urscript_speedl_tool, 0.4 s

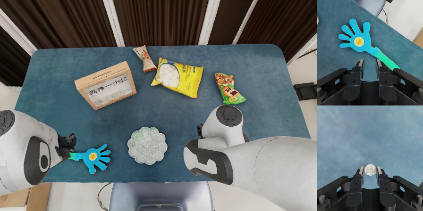R 177 836 186, 0 100 -1, 54 0 -84, 22. L -354 725 136, 0 100 1, -85 0 -53, 22. Camera 892, -2 92 39, 100 2 0

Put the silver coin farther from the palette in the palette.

speedl(in_tool([-0.083, -0.074, -0.011, 0.00, 0.00, 0.00]), a=5) # right
rq_move(255) # right
speedl(in_tool([0.000, 0.000, 0.000, 0.00, 0.00, 0.00]), a=5) # left
rq_move(189) # left
